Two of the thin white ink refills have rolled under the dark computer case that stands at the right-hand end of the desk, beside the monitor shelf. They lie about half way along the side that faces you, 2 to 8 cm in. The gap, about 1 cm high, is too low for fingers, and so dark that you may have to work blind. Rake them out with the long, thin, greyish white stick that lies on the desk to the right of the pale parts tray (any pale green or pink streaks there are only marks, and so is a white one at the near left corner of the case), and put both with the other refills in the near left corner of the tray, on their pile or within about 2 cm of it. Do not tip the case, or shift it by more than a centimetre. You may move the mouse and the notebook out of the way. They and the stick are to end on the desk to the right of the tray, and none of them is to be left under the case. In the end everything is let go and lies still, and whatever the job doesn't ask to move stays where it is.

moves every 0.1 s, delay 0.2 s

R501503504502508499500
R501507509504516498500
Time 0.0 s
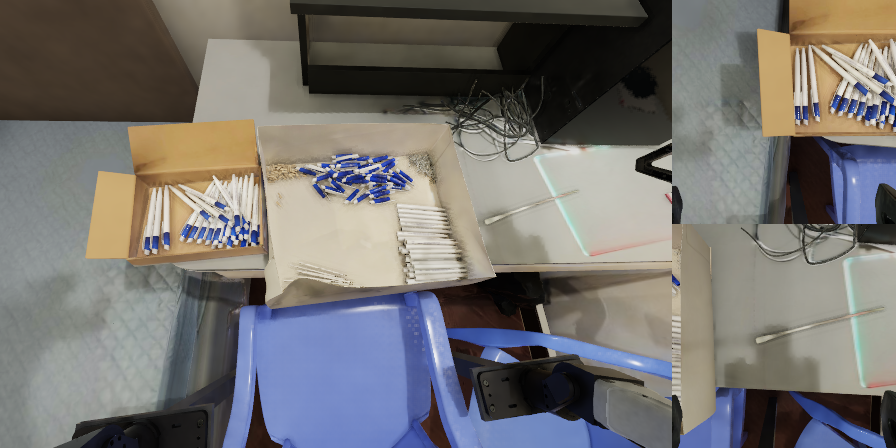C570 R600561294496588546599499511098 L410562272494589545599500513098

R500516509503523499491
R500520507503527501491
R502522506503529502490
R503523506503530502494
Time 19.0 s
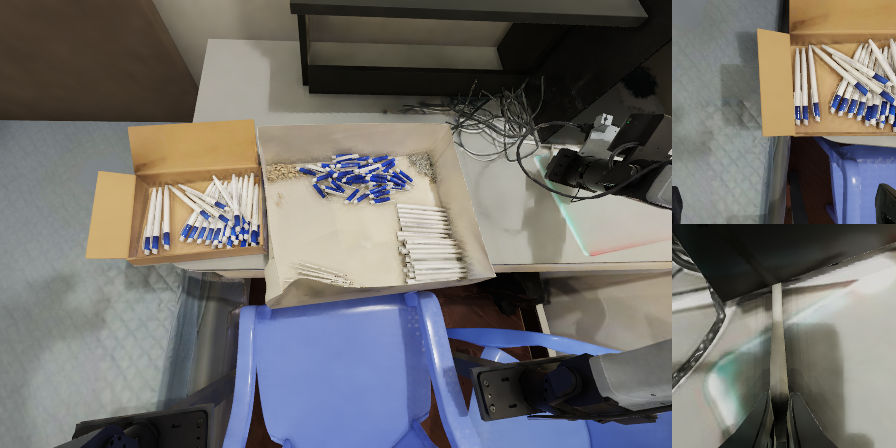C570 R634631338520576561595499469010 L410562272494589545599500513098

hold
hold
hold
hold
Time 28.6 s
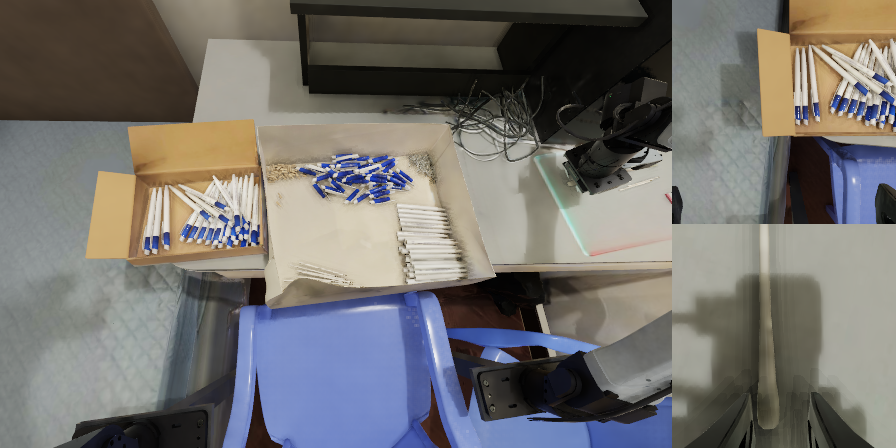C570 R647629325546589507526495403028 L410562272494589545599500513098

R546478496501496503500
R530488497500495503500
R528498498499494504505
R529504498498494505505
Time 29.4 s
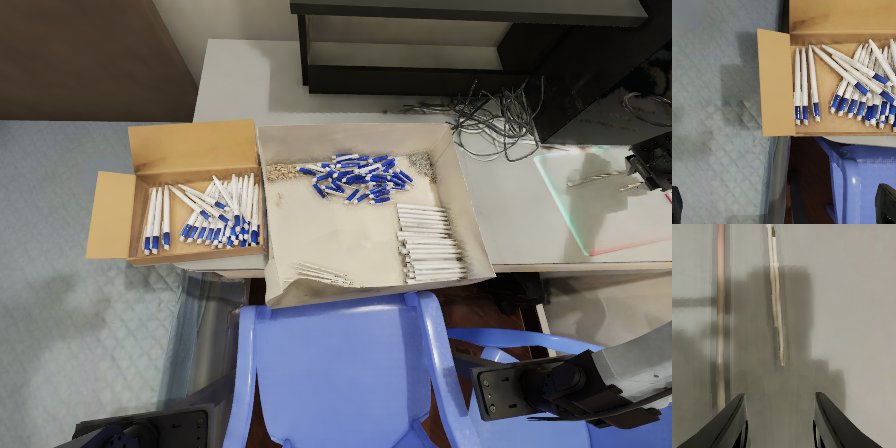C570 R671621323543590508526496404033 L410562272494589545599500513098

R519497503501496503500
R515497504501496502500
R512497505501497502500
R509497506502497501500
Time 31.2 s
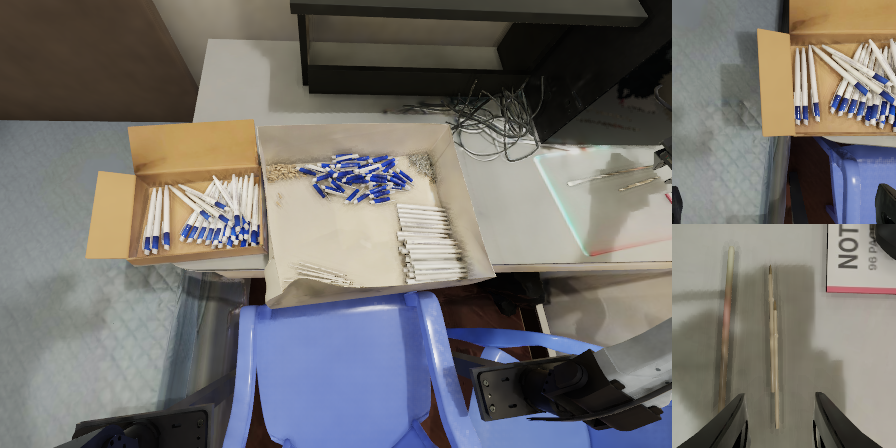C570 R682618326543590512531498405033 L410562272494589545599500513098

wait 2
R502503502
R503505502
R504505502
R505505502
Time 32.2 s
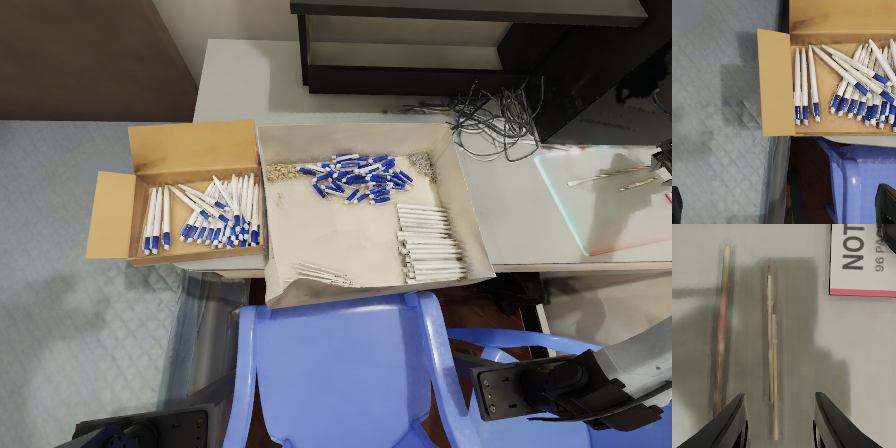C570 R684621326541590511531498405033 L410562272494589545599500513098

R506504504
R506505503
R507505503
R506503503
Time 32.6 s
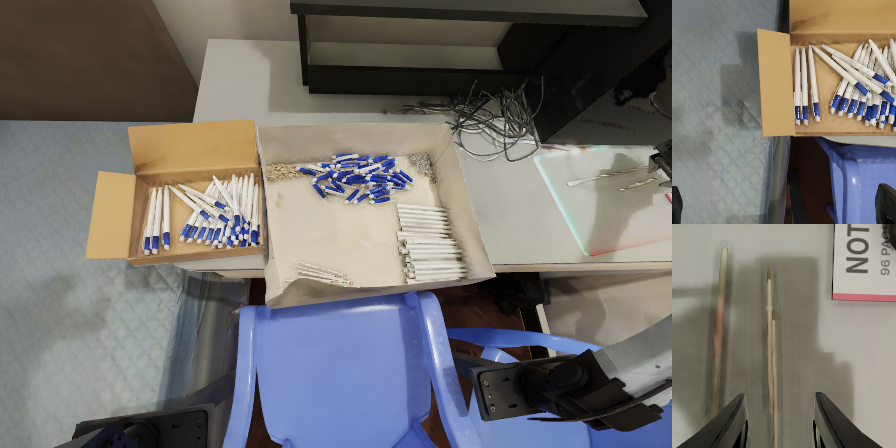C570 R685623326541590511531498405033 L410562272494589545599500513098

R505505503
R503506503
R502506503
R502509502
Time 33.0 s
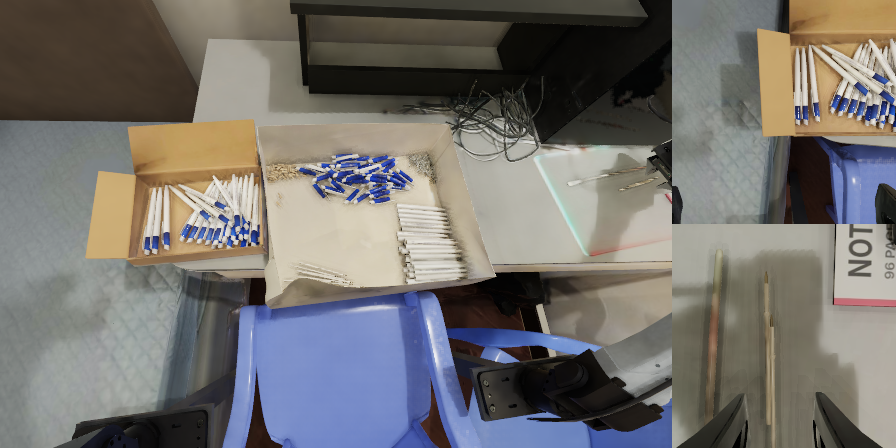C570 R686624326542590512531498405033 L410562272494589545599500513098

R500512500
R499514499
R498516498
R499517498
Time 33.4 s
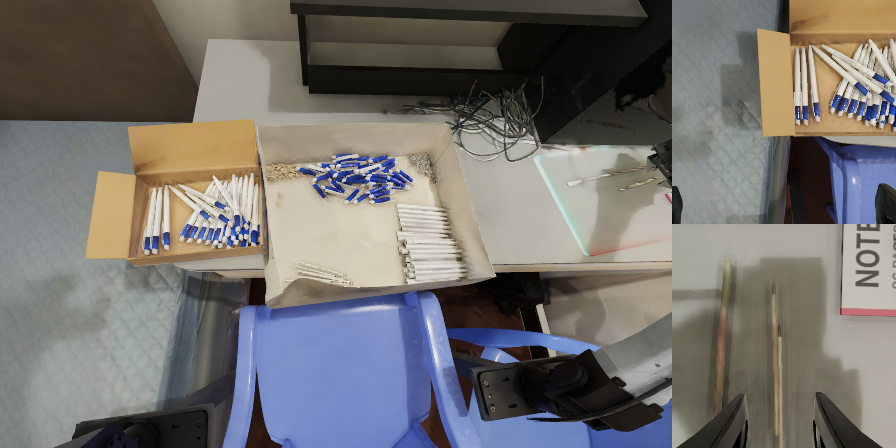C570 R687625327543589513531499405033 L410562272494589545599500513098

R498516498
R498516498
R498516498
R499516498
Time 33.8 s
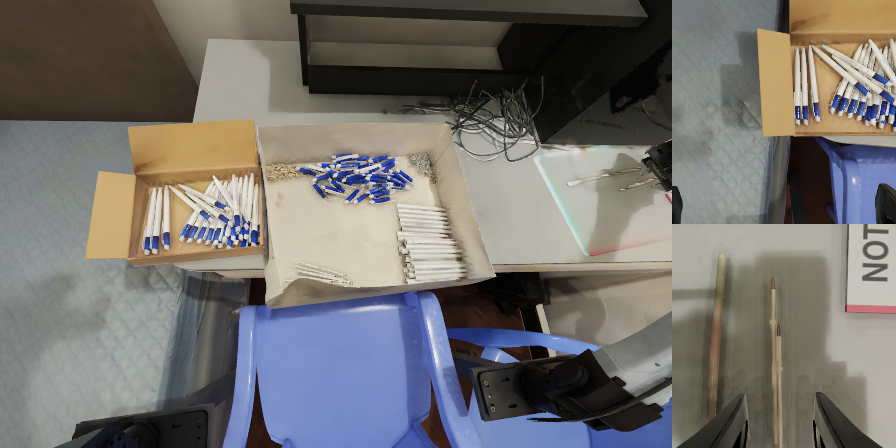C570 R687627327543589513531499405033 L410562272494589545599500513098

R499516498
R498517498
R498516498
R498516497
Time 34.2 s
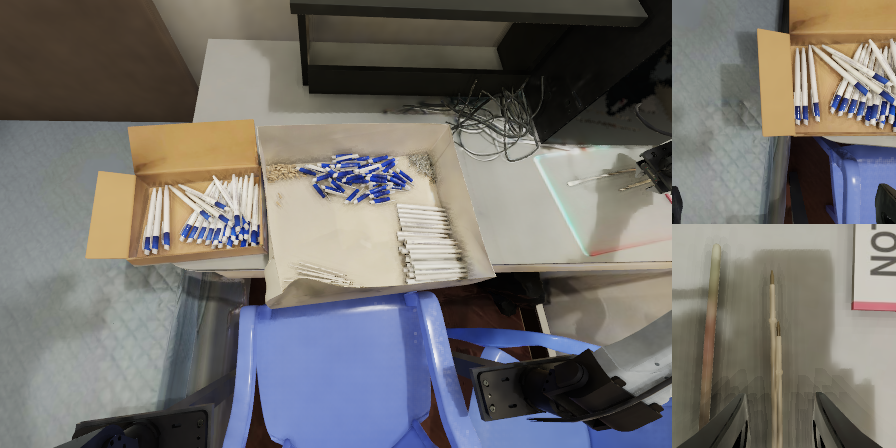C570 R687630327543589513531499405033 L410562272494589545599500513098

R498516497
R498515497
R498516498
R497519496
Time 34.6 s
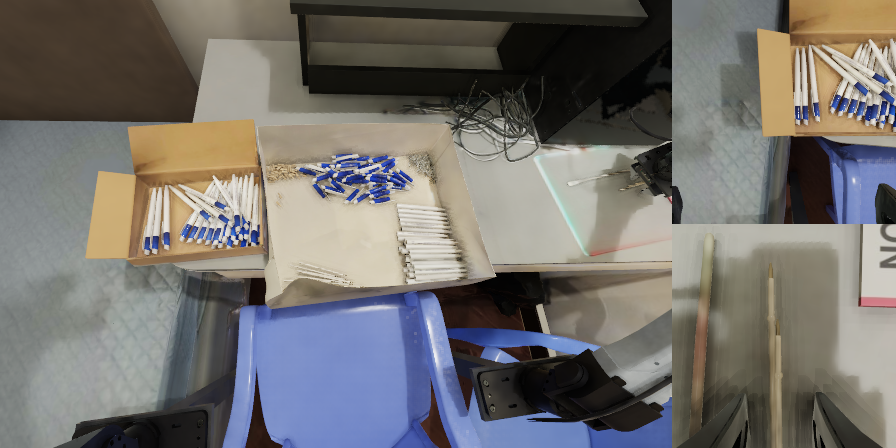C570 R687632328543589514531500405033 L410562272494589545599500513098

R496521495
R500500500500500500500
R500500500
hold
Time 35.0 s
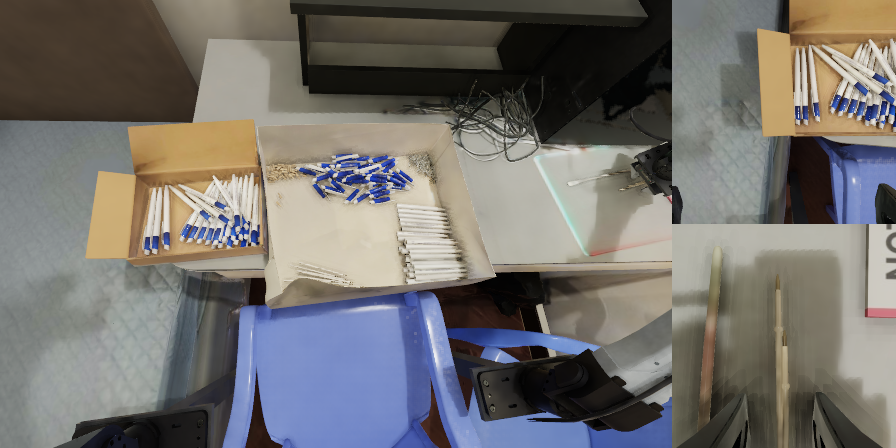C570 R688632329545588515531501405033 L410562272494589545599500513098

hold
R499502499
hold
hold
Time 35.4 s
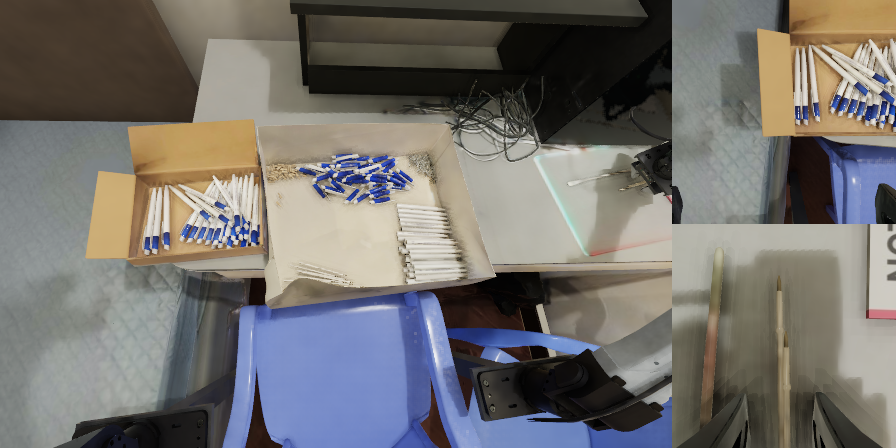C570 R688632329544588515531500405033 L410562272494589545599500513098

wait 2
R500502499500500500467
R500502499500500500467
R500502499500500500487
R500502499
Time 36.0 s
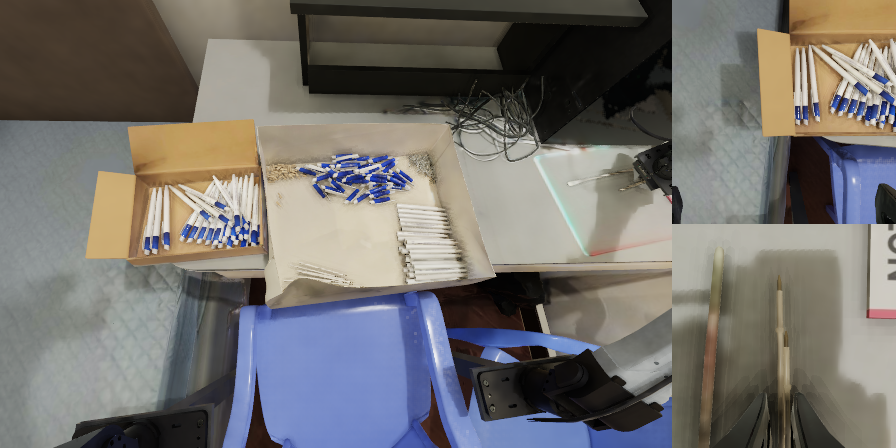C570 R688632329544588515531501405003 L410562272494589545599500513098

R500502499
R500502499
R500502499
R499502499
R499502499
R499502499
R500500500
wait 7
R488478500500494500498
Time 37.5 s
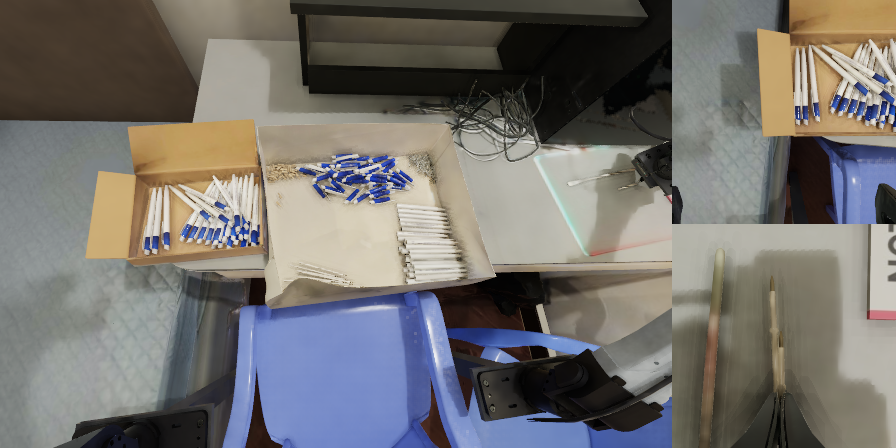C570 R688632329544588515531501405003 L410562272494589545599500513098

R476456501500488500498
R463438501502482499498
R455421502506478498498
R464431506507482497498
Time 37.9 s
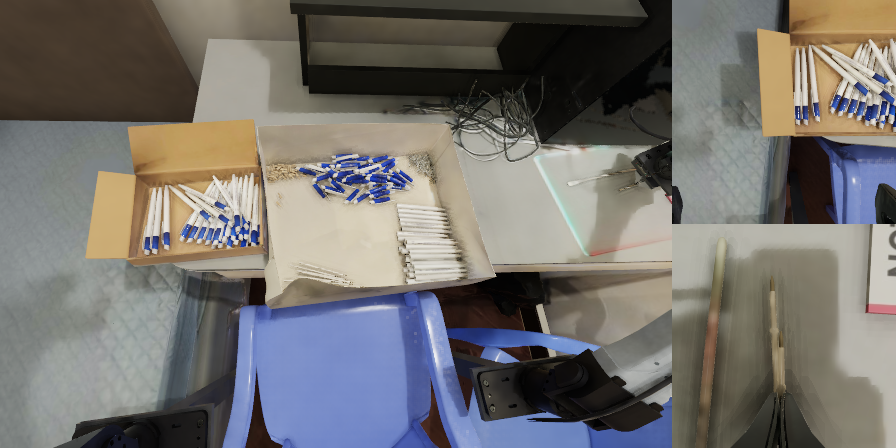C570 R686631328542590515536499407003 L410562272494589545599500513098

R465446506507483498498
R462467500504483500498
R456479494502482501498
R451477494503481501498
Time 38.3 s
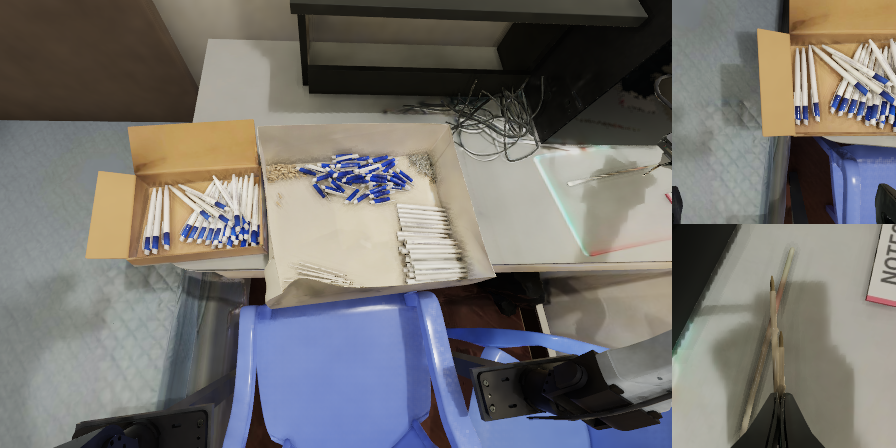C570 R676612329540588527551503414003 L410562272494589545599500513098

R451471496505481500498
R451469496507481499498
R462473498507485499498
R462477497506485499498
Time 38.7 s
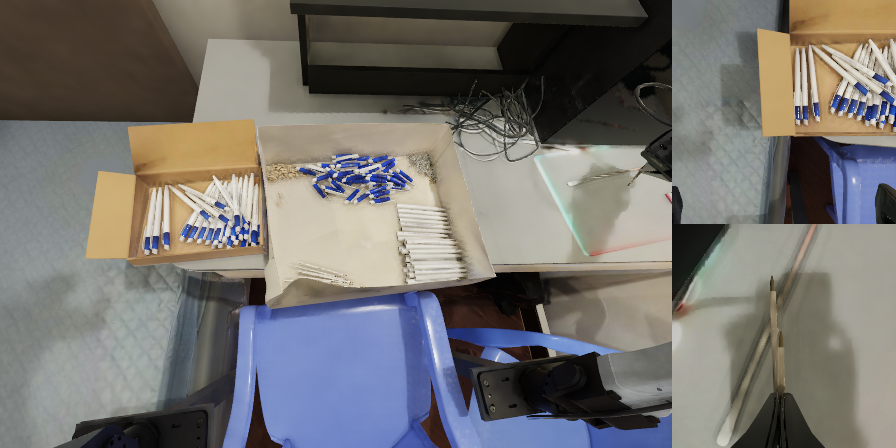C570 R662611324530590530564504423003 L410562272494589545599500513098

R461479497506484500498
R453481493505482500498
R461479496506485500498
R460478495506485500498
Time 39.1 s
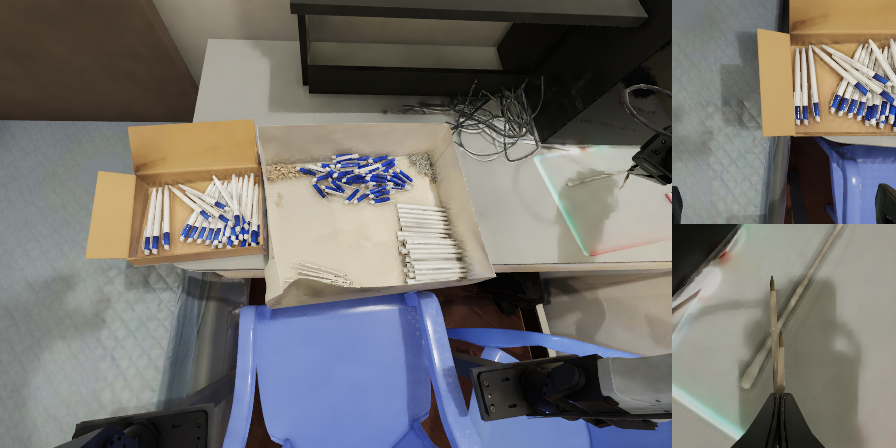C570 R649609321523591535576506435003 L410562272494589545599500513098

R459479494506485500498
R452483489504483501498
R459483492504486501498
R459483491505485501498
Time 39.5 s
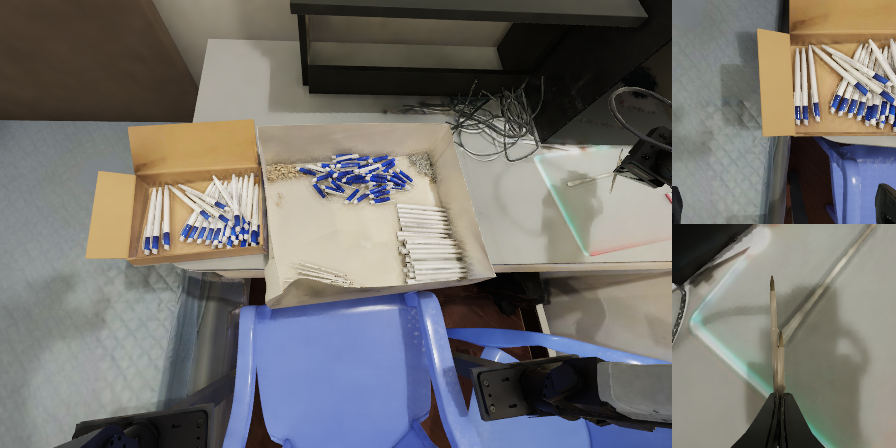C570 R638606319517590540584508446003 L410562272494589545599500513098

R458484489504485502498
R451485486504483502498
R460485490504486502498
R460485489504485502498
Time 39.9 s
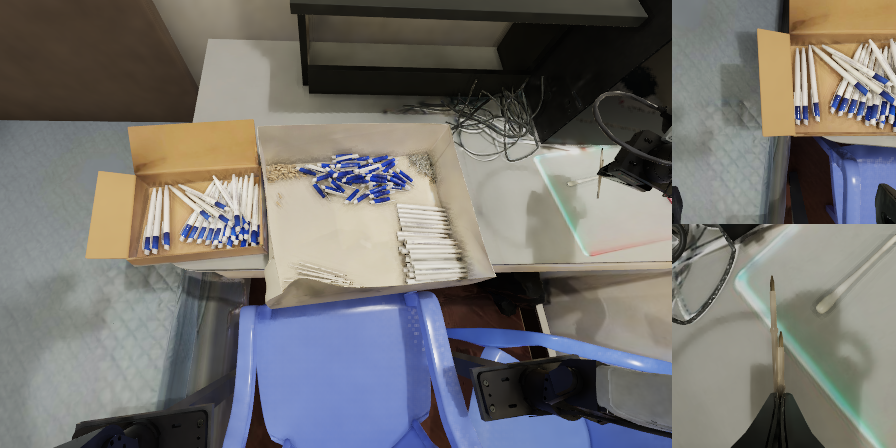C570 R626603316509590542590511458003 L410562272494589545599500513098

R458486487504484502498
R451487484504482503498
R461488487504486502498
R462487488504486502498
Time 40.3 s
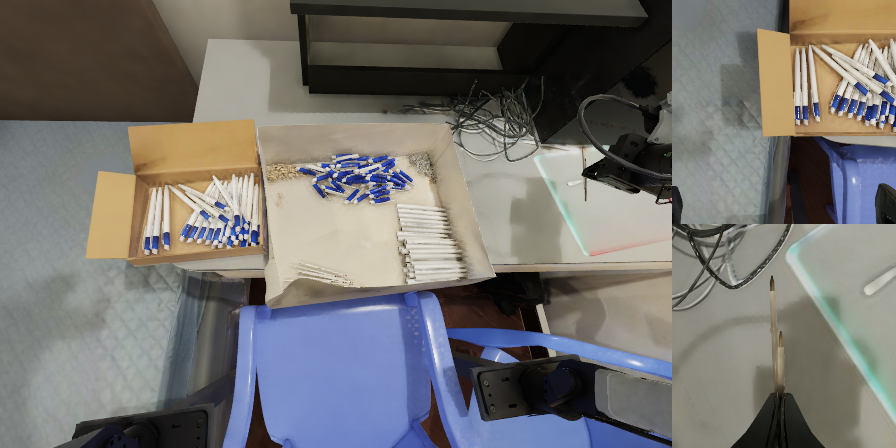C570 R615601313501590544595513472003 L410562272494589545599500513098

R460489487504485503498
R453489485504482503498
R450489483504481504498
R450489482504481504498
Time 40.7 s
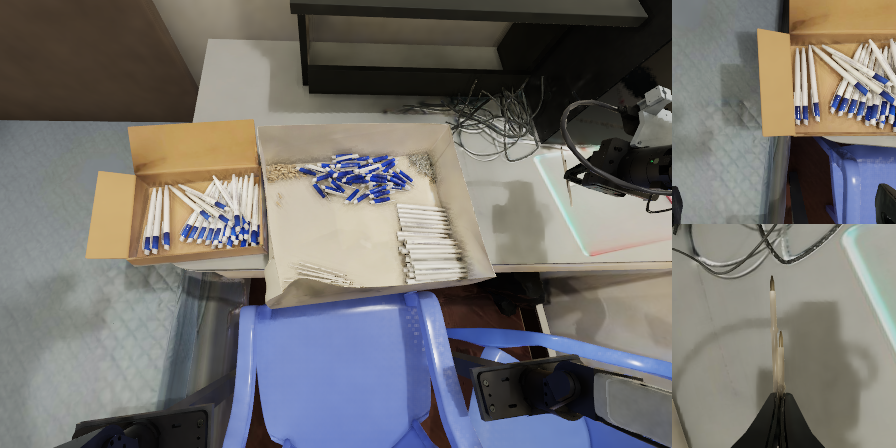C570 R603599311493589545598515486003 L410562272494589545599500513098

R451491482503481504498
R450492481502482505498
R450492481502482506498
R450492480501482506498
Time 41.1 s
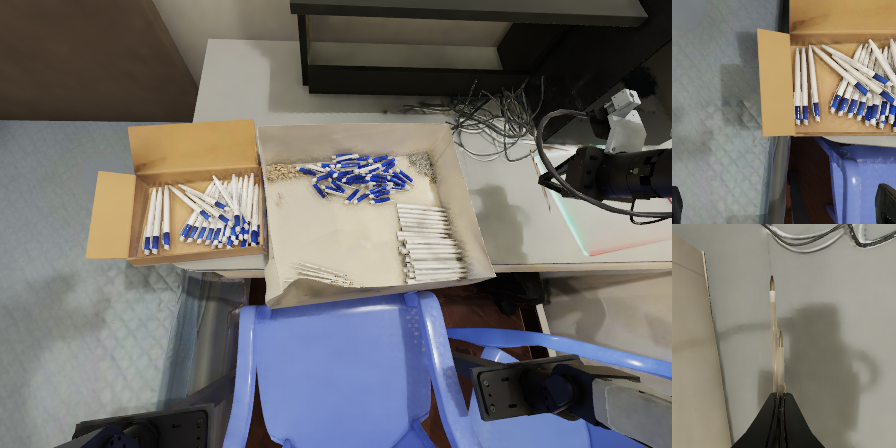C570 R589597307482588543598518504003 L410562272494589545599500513098

R465493484501487505498
R465493484501487506498
R462492484502486506498
R454491483502484507498
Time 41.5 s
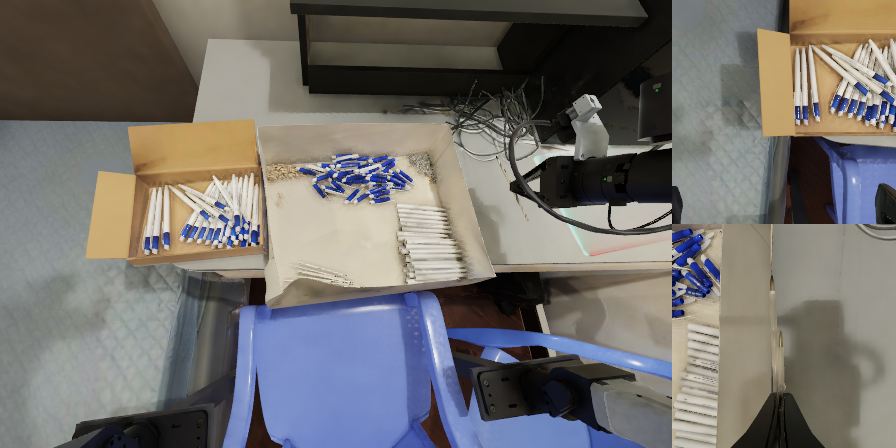C570 R577596303472588538596522518003 L410562272494589545599500513098

R450491482501482508498
R451492482500482509498
R454493483500483508498
R453493485500482508498
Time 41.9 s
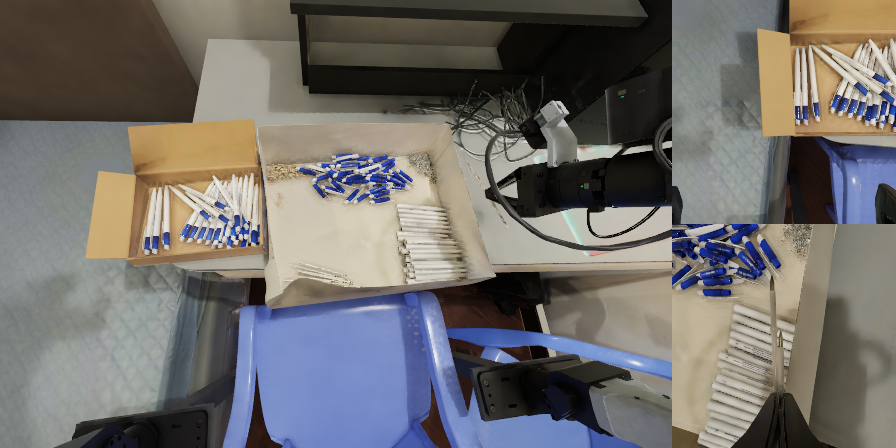C570 R565596299464587532591526531003 L410562272494589545599500513098

R451492486501481509498
R454491488502483509498
R454492488502482510498
R452492488502481510498
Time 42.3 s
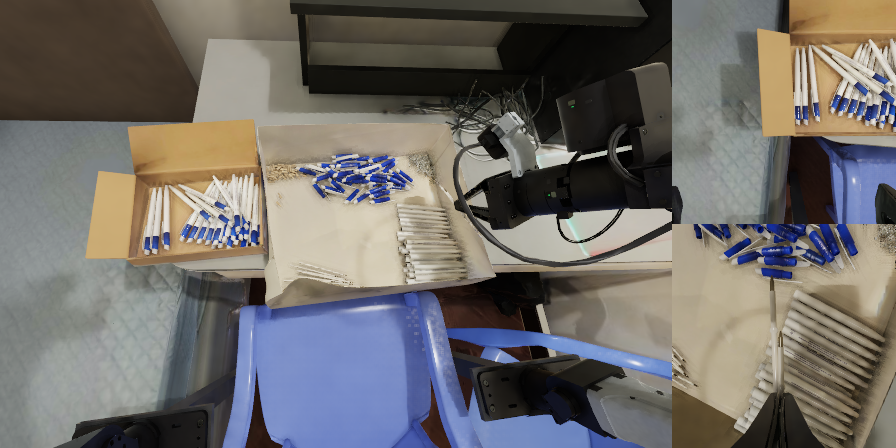C570 R551598293454586520582533547003 L410562272494589545599500513098

R455492490502482510498
R455495488501481510498
R455499485500481510498
R460499486501482510498
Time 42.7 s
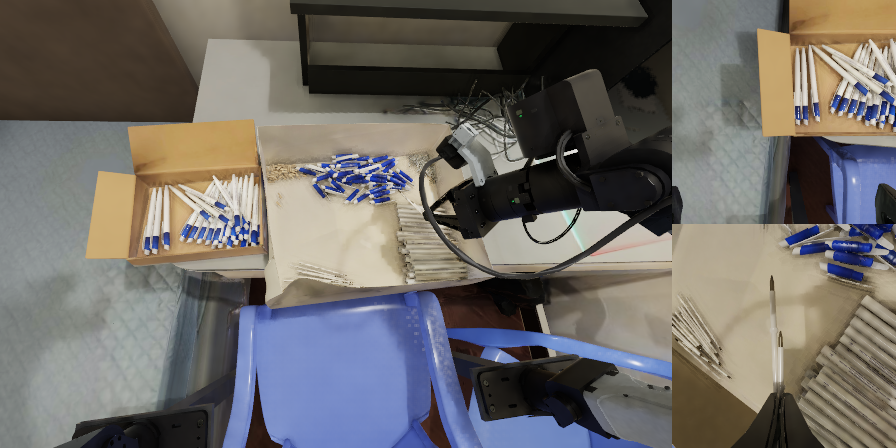C570 R540599290447584510573538557003 L410562272494589545599500513098

R459501484500481510498
R457501485499480510498
R461500486500482509498
R461504484499481509498
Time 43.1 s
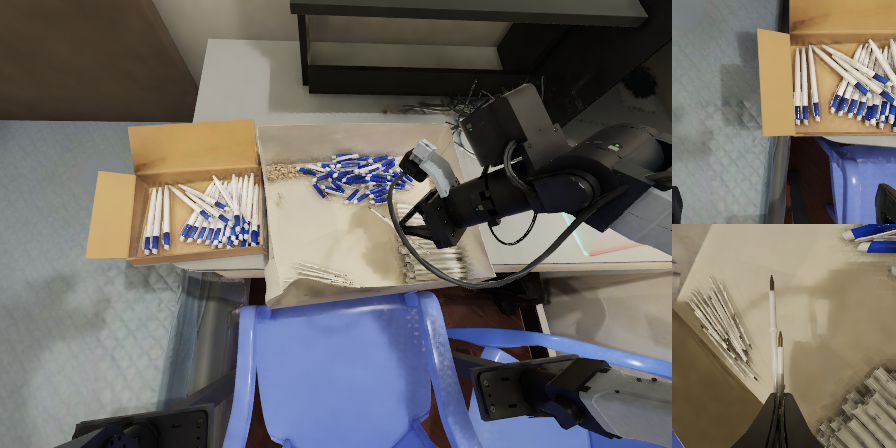C570 R529604286443582497561544566003 L410562272494589545599500513098

R462506481498481509498
R465505483498482509498
R464508482497481509498
R464509481497480510498
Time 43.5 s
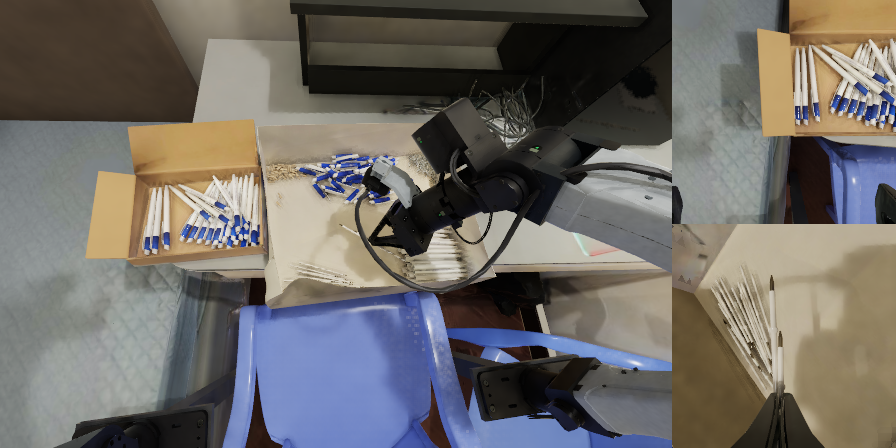C570 R519609282442580483548549573003 L410562272494589545599500513098

R469505484498483509498
R467506485500483510498
R465505488501484510498
R469501492502488510498
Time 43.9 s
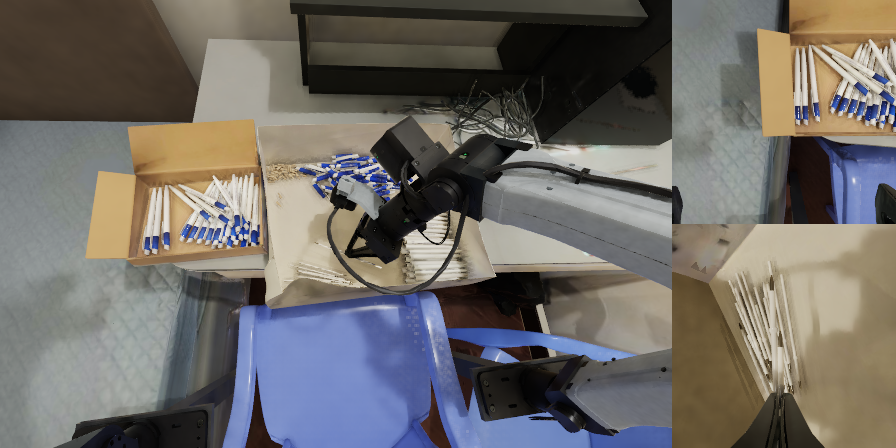C570 R510617277444577469533554577003 L410562272494589545599500513098

R475505489501490508498
R482506486500493507498
R483507486499493506498
R485508485499494506498
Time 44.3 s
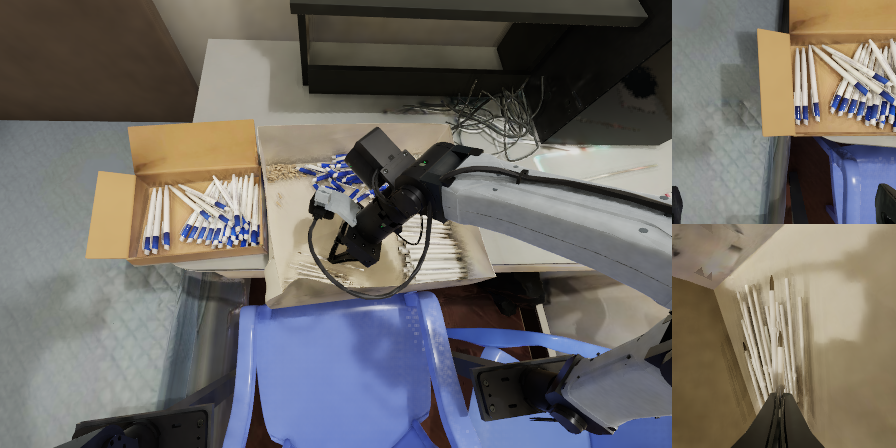C570 R503621276444575465523555580003 L410562272494589545599500513098

R489508486498495504498
R492505487498496504498
R495505487498496503498
R496506486497496503498
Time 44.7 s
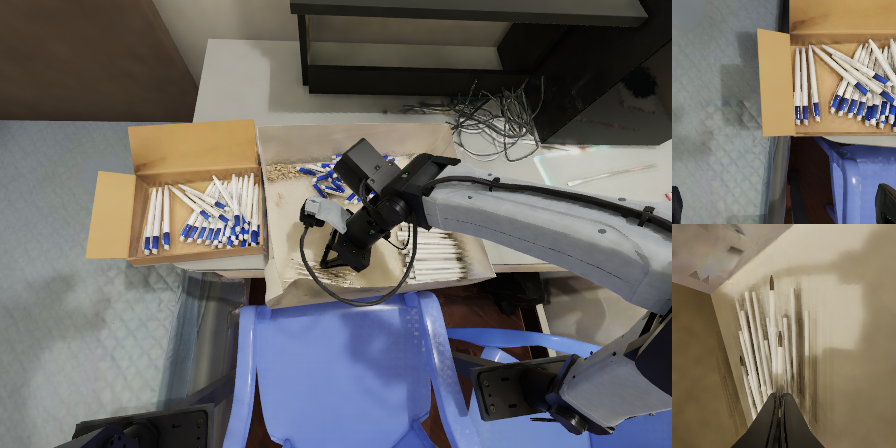C570 R500624274444575463520555581003 L410562272494589545599500513098

R497507485497496502498
R498507484496496502498
R498505485497497502498
R498502487497497503498
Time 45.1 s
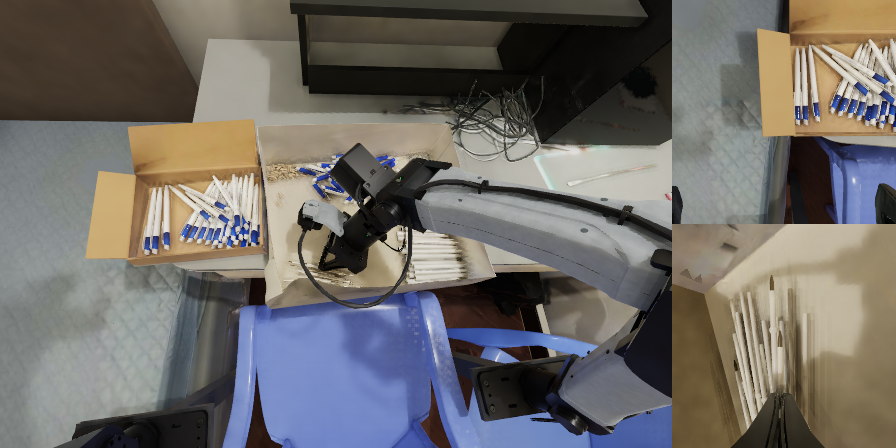C570 R499627273445575462519555581003 L410562272494589545599500513098

R498500488497497503498
R497498489497497503498
R498498489498497503498
R498497489498497503498
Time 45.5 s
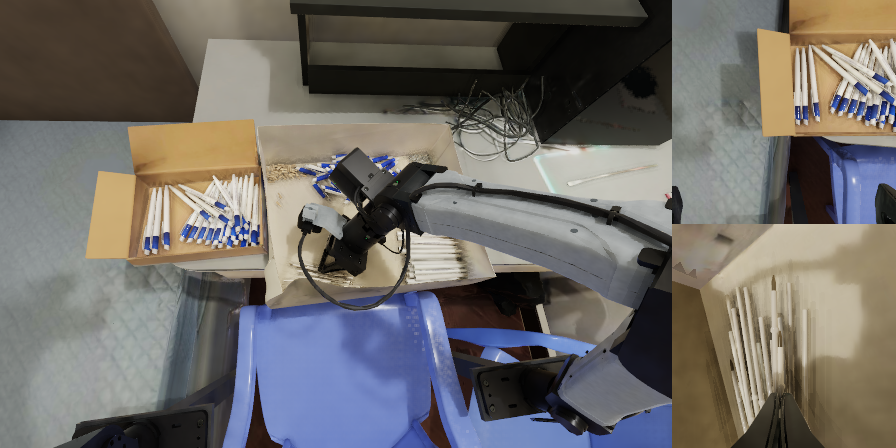C570 R499629273445574462519556581003 L410562272494589545599500513098

R498497489498497503498
R498497489498497503498
R498497489498497503498
R498497489498497503498
R498497489498497503498
R498497490498498502498
R499496493
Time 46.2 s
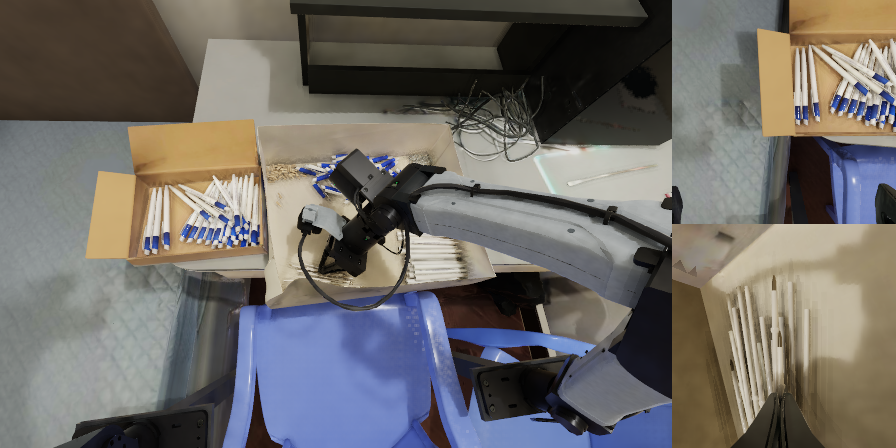C570 R499629272445574460518557581003 L410562272494589545599500513098

R499495497
R499495499
R499495500
R500496500
